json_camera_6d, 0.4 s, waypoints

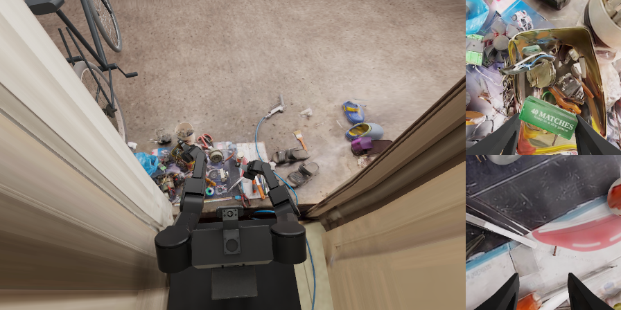R 88 118 1511, -25 30 92, 32 -87 37, 43. L -281 -6 1495, -42 3 91, 67 -67 33, 51. Camera 1438, 0 -49 -87
{"right": {"position": [0.088, 0.118, 1.511], "rotation": [-0.913, -0.388, -0.122, 0.321, -0.872, 0.370], "gripper": 0.043}, "left": {"position": [-0.281, -0.006, 1.495], "rotation": [-0.615, -0.744, -0.260, 0.670, -0.667, 0.326], "gripper": 0.051}}

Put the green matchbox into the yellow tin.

{"right": {"position": [0.087, 0.130, 1.512], "rotation": [-0.978, -0.206, -0.033, 0.172, -0.885, 0.433], "gripper": 0.043}, "left": {"position": [-0.278, -0.022, 1.540], "rotation": [-0.540, -0.806, -0.241, 0.738, -0.592, 0.324], "gripper": 0.030}}
